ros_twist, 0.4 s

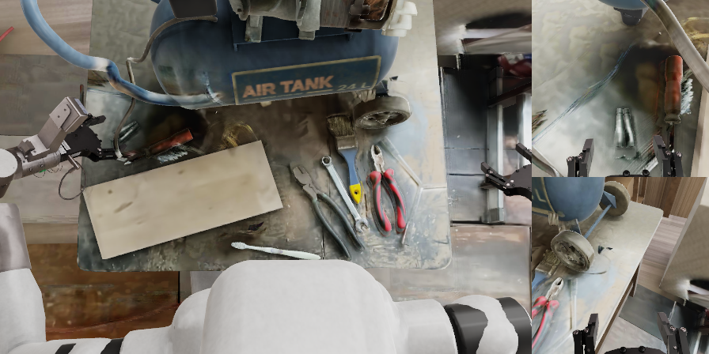R 263 -448 160, 77 31 -56, 37 -93 0, 70. L 420 314 45, 38 -61 -70, -85 -52 0, 70. Camera 104 15 1100, 18 -2 -98, -10 -99 0

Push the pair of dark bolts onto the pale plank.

right_twist: {linear: {x: 0.000, y: 0.000, z: 0.000}, angular: {x: 0.00, y: 0.00, z: 0.00}}
right_gripper: {position: 0.070}
left_twist: {linear: {x: 0.000, y: 0.000, z: -0.007}, angular: {x: 0.01, y: 0.03, z: -0.04}}
left_gripper: {position: 0.070}
